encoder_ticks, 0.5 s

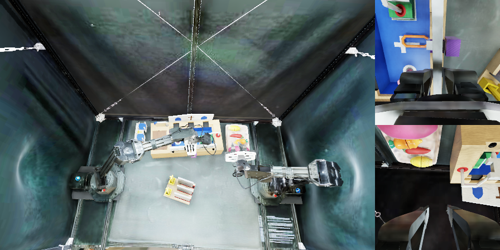R joints -5 -25 46 -55 72 -78, 189 -251 209, 80 4 -60, -7 100 -2, 24. L joints 22 33 -30 0 87 14, 189 7 125, -1 2 -100, -99 -12 1, 12. Camera -198 29 1249, 43 -2 -90, 2 -100 3
1995,1758,2568,1418,2863,1157,24,2299,2426,1707,2048,3043,2211,12

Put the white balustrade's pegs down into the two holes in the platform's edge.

1995,1758,2568,1418,2863,1157,24,2294,2416,1729,2046,3021,2215,0
